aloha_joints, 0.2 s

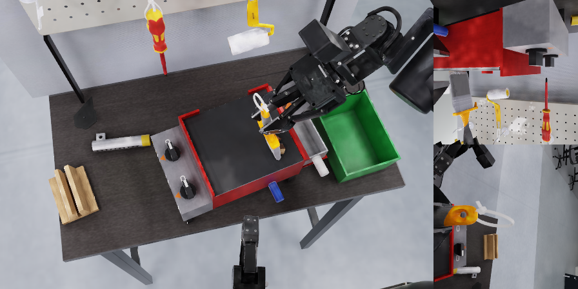R joints -36 -48 44 -97 -25 17 72, 428 -112 307, -16 82 -55, 98 18 -2, 24. L joints 8 10 -70 -83 109 -50 -31, 301 -60 138, 95 -31 0, 0 0 100, 28. Camera 142 44 953, 38 -10 -92, -25 -97 0
[0.144, 0.174, -1.227, -1.446, 1.898, -0.880, -0.534, 0.27, -0.621, -0.831, 0.768, -1.700, -0.444, 0.304, 1.264, 0.22]

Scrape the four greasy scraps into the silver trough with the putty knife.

[0.144, 0.174, -1.227, -1.446, 1.898, -0.880, -0.534, 0.28, -0.611, -0.869, 0.744, -1.640, -0.457, 0.231, 1.312, 0.00]
